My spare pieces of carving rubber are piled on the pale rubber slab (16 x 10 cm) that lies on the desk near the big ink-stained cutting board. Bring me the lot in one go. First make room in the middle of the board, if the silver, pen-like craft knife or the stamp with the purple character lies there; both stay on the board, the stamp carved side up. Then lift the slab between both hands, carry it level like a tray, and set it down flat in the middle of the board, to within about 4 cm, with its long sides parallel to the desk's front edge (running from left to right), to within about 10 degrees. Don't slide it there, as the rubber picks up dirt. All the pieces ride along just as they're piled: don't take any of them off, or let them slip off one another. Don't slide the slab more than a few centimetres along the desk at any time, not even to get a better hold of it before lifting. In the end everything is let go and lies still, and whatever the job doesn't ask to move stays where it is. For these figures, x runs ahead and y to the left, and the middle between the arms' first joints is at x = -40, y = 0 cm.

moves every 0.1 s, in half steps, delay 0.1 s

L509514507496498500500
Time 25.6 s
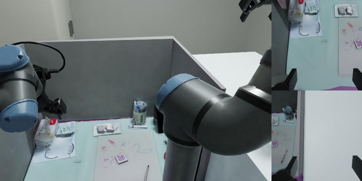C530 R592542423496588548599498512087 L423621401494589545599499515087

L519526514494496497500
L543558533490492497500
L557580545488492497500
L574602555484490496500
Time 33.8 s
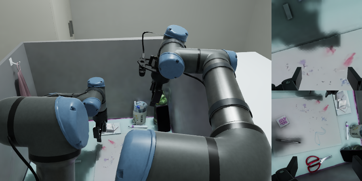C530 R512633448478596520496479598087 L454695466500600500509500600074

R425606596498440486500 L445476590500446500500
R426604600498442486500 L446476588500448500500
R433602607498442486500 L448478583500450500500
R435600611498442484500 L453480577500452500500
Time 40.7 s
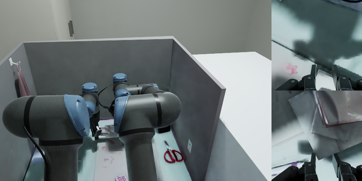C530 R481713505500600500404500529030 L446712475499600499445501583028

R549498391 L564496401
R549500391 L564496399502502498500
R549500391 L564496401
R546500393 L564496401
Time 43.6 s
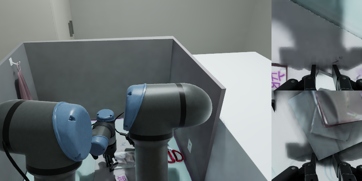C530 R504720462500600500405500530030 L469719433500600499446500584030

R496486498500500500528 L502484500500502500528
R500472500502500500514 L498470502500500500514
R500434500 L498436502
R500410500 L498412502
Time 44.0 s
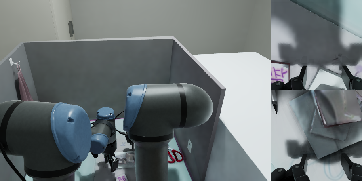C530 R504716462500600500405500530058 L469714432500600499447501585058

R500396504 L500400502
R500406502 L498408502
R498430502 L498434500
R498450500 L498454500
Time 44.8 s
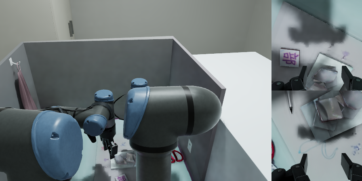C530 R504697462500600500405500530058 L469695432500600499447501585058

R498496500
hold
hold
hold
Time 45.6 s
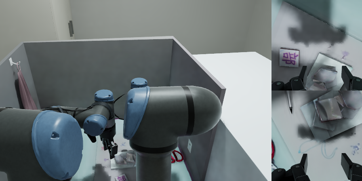C530 R503696462500600500405500530058 L469695433500600499447501585058

hold
hold
hold
hold
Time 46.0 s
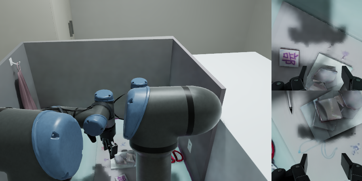C530 R503696462500600500405500530058 L469695433500600499447501585058

done
